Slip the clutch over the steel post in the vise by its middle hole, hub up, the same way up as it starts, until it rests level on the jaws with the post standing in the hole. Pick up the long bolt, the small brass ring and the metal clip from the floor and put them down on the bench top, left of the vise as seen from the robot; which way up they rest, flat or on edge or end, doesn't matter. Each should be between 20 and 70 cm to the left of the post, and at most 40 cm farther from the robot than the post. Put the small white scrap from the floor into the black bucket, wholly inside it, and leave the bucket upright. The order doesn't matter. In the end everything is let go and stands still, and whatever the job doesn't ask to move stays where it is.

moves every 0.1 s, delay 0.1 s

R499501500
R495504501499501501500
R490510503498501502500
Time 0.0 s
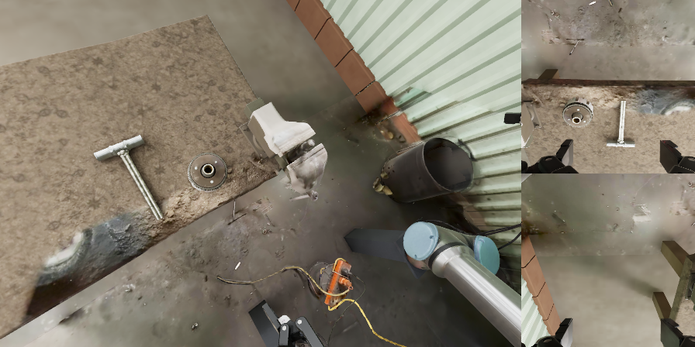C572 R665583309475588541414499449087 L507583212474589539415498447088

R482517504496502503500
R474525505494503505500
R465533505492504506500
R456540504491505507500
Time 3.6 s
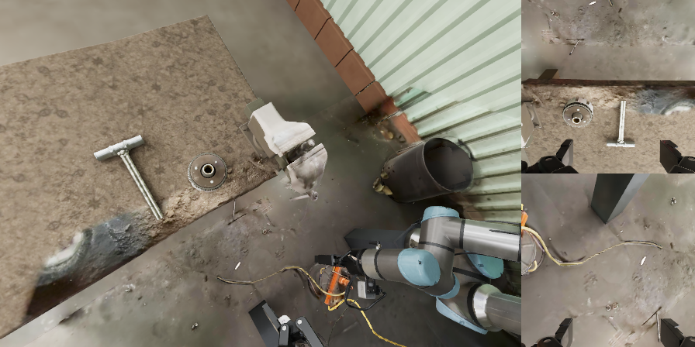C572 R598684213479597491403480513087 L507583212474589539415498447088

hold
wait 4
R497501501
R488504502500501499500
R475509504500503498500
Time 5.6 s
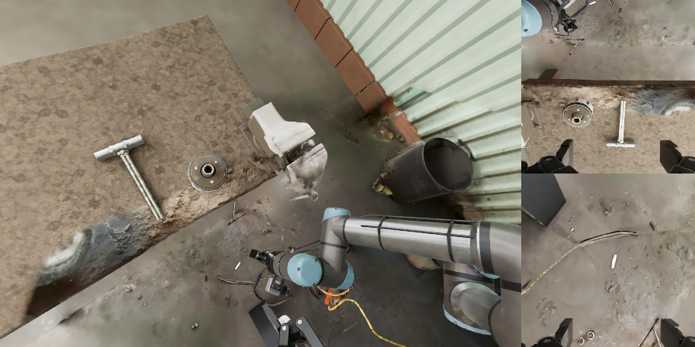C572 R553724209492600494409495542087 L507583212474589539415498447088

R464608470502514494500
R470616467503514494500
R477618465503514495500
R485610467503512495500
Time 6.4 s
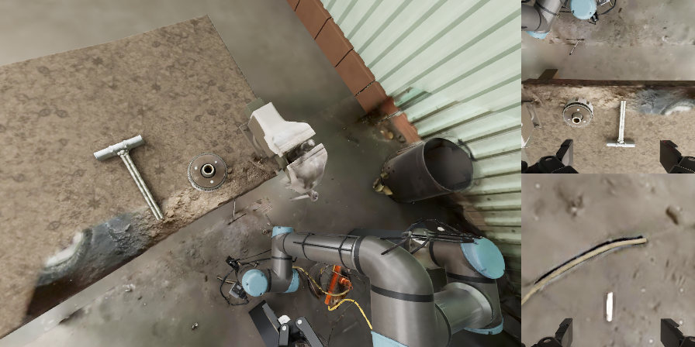C572 R540772195500600499419500559087 L507583212474589539415498447088

R500514496
R499506498
R499503499
hold
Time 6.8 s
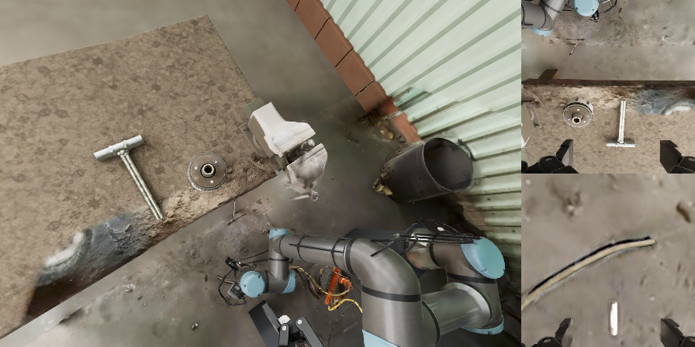C572 R540777194500600500420500561087 L507583212474589539415498447088

hold
hold
hold
hold
R501501501500500500460
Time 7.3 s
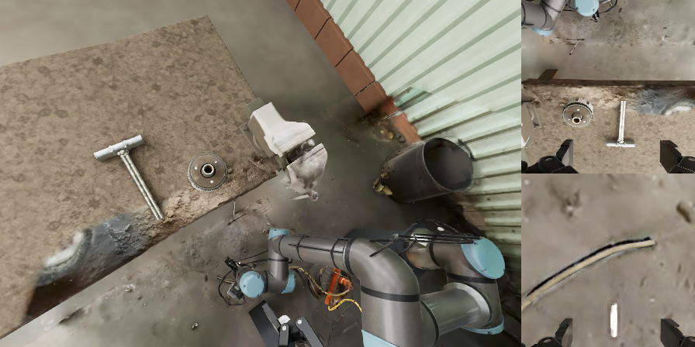C572 R540778194500600500421500561087 L507583212474589539415498447088

R501503501500500500460
R501504501500500500460
R501505501
R500505501500500501463
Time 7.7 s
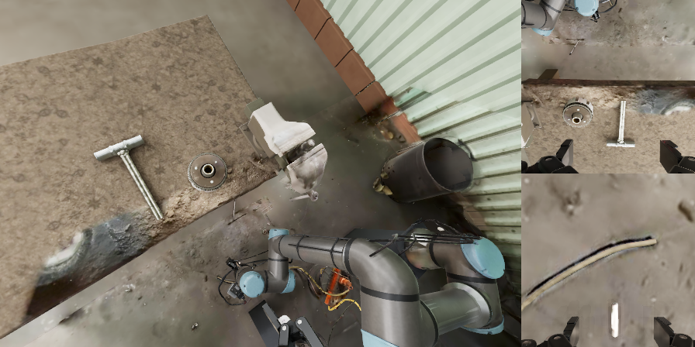C572 R540778194501600500421501561069 L507583212474589539415498447088

R500505501500500501477
R500505501500500501491
R500504501500500500493
R500504501
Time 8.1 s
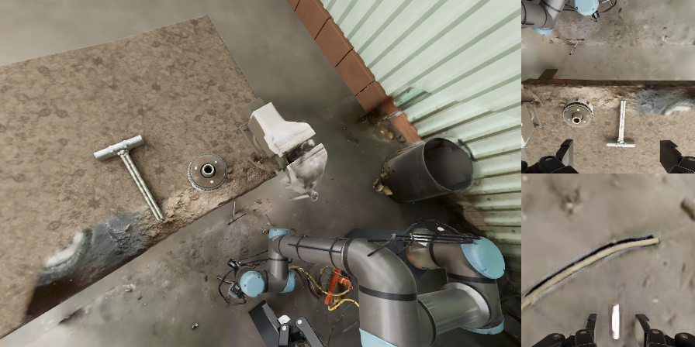C572 R541780194500600500421500561041 L507583212474589539415498447088

R500504502
R501504502
R501504502
R501504502
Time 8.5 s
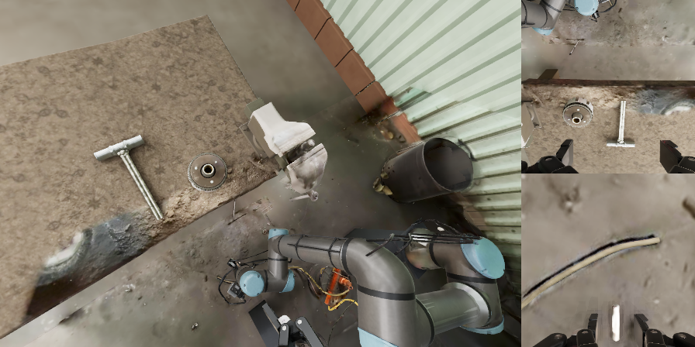C572 R541781194500600500421500561040 L507583212474589539415498447088

R500504502
R500504502
R500503502
R500502501
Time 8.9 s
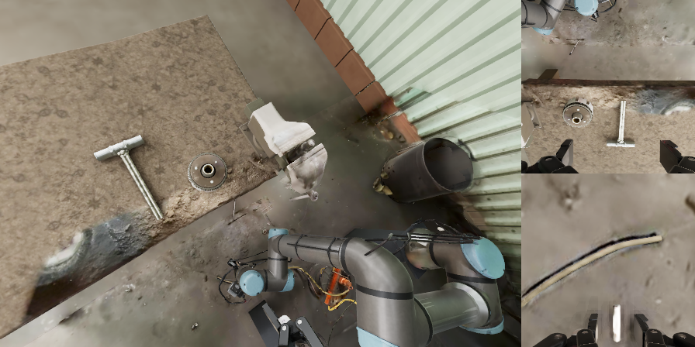C572 R541782194501600500421500561040 L507583212474589539415498447088

hold
hold
hold
hold
R499500501500500500460
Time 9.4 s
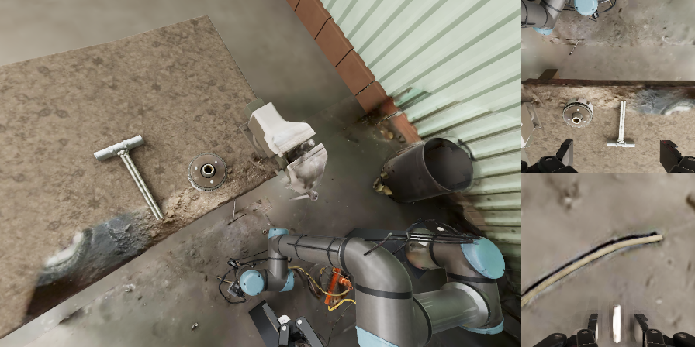C572 R541782194500600500421500561040 L507583212474589539415498447088

R500500501500500500460
R500500500500500500460
hold
R500500500500500500470
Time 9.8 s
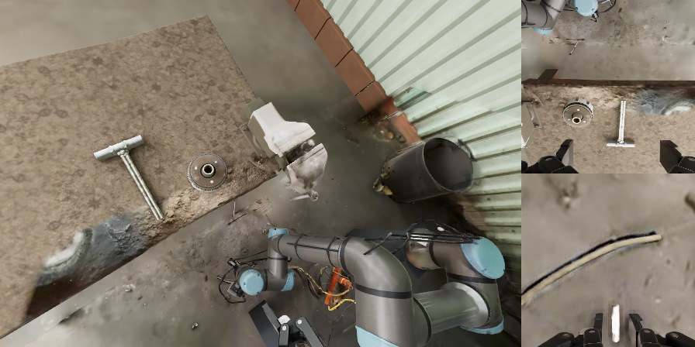C572 R541782194500600500421500561015 L507583212474589539415498447088

R500500500500500500485
R500500500500500500493
R500500500500500500493
R502498503500500500493
R508492514
R518483530
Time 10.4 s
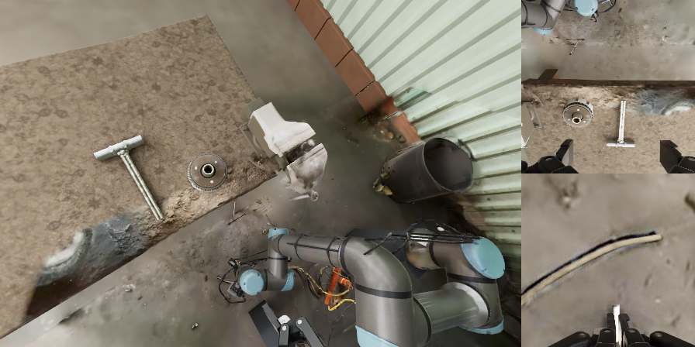C572 R541782195500600500421500561006 L507583212474589539415498447088

R531471548500501500493
R545459564
R561449576500503500493
R577440582500503500493
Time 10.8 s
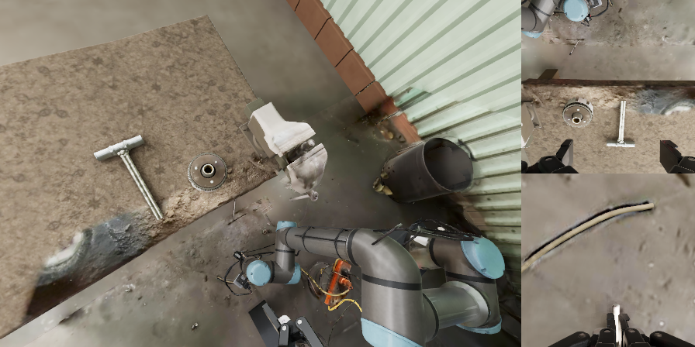C572 R549775207501600500421501561006 L507583212474589539415498447088

R564451563
R574447561
R582443557500502500493
R594438555500503500493
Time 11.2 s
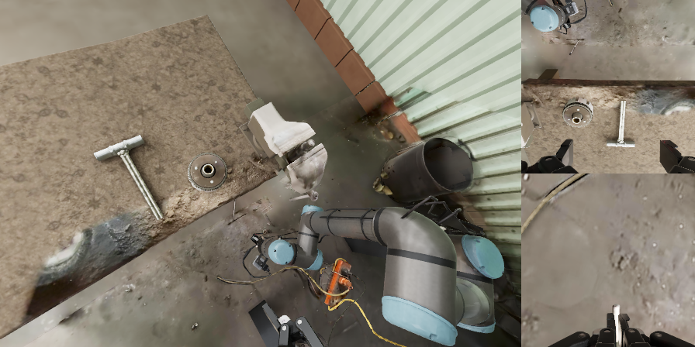C572 R564764221501600500422501563006 L507583212474589539415498447088

R577450541
R580449535
R579451527
R579452522500502500493
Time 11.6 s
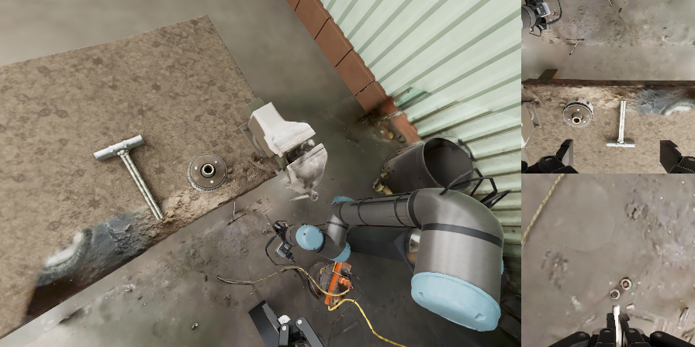C572 R587750234501600500424501565006 L507583212474589539415498447088

R572456516
R556465510
R537476505
R522486503
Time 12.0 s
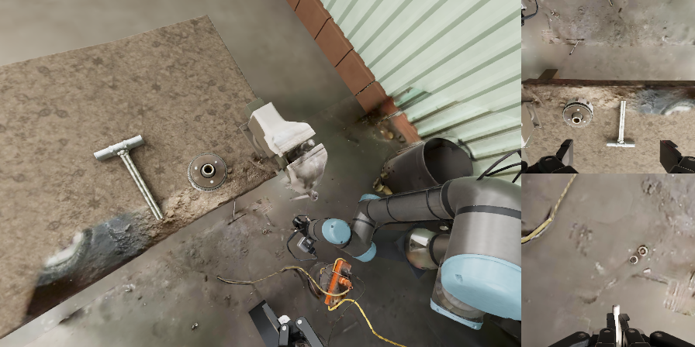C572 R601741237501600500424501565006 L507583212474589539415498447088

R511492501
R505496501
R502498501
hold
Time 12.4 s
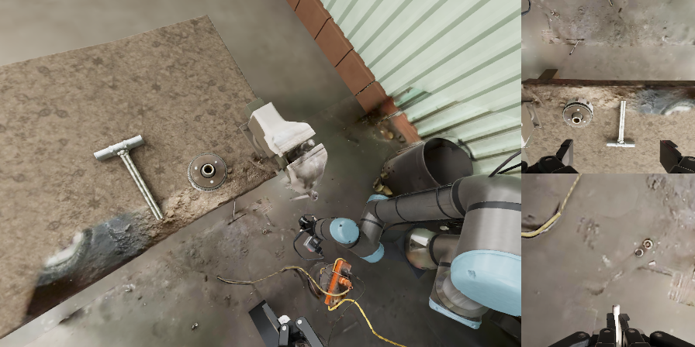C572 R605738238501600500425501566006 L507583212474589539415498447088

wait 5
R501498504
R503493517
R508485536500501500493
R516476558
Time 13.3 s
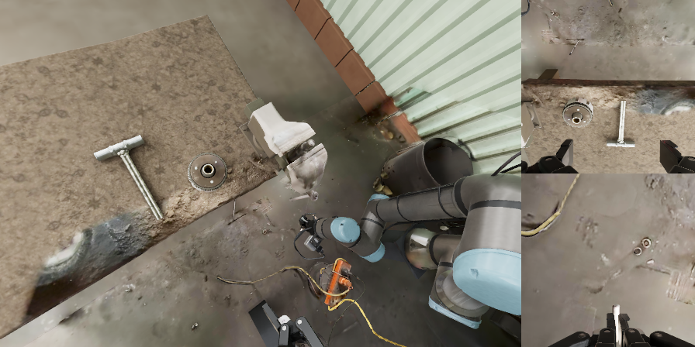C572 R606737240501600500425501566006 L507583212474589539415498447088

R527467579500502500493
R541458597500503500493
R557452608
R549461585
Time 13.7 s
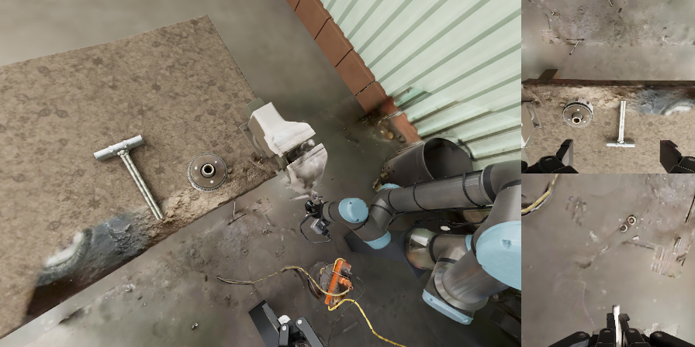C572 R612729260501600500426500567006 L507583212474589539415498447088

R562459586499502500493
R574457584499502500493
R590453585499503500493
R575463565
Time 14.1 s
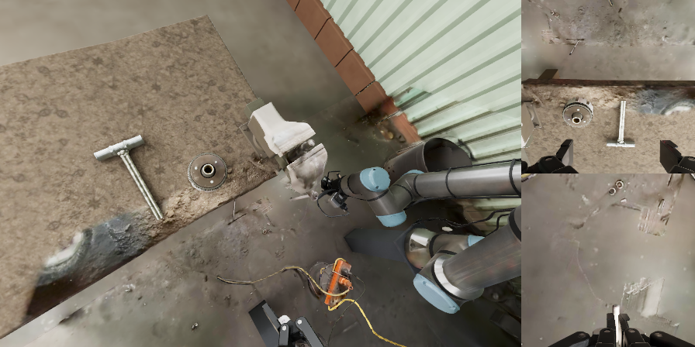C572 R628719282501600500427501568006 L507583212474589539415498447088

R582462558
R585464549500502500493
R589464544500502501493
R587466536
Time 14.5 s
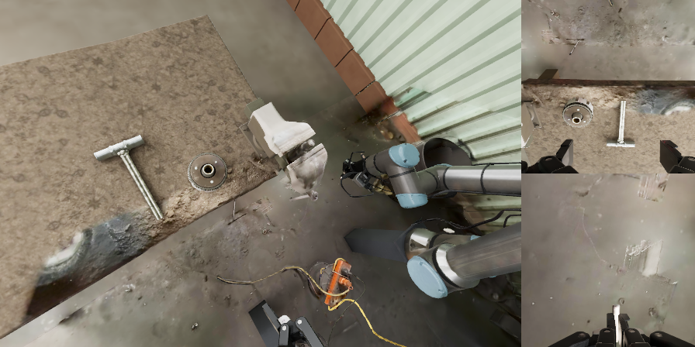C572 R648709296500600500428501570006 L507583212474589539415498447088

R577471527500502500493
R559478517
R539486509
R523492504
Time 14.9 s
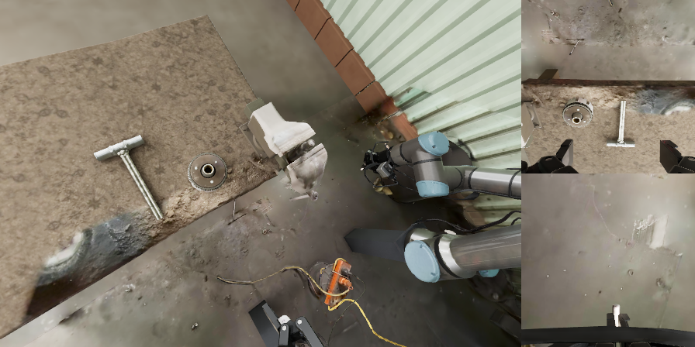C572 R665702303500600500429500571006 L507583212474589539415498447088

R512496501
R505499500
R502500500
hold
